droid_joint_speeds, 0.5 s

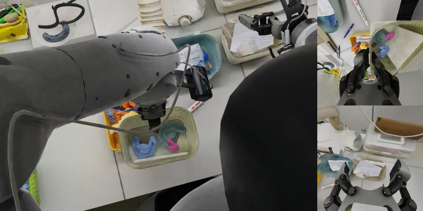R joints -89 -79 93 -125 -77 -3 63, 461 -252 192, 81 10 -58, 13 -99 1, 121. L joints -48 -87 53 -109 -20 -23 -35, 292 70 190, -13 1 -99, -99 9 13, 2. Camera 152 102 946, 20 -6 -98, -30 -95 0

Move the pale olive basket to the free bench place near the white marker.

[0.00, 0.00, 0.00, 0.00, 0.00, 0.00, 0.00, 0.00, 0.22, -0.28, -0.23, 0.21, -0.34, 0.35, -0.16, 1.00]
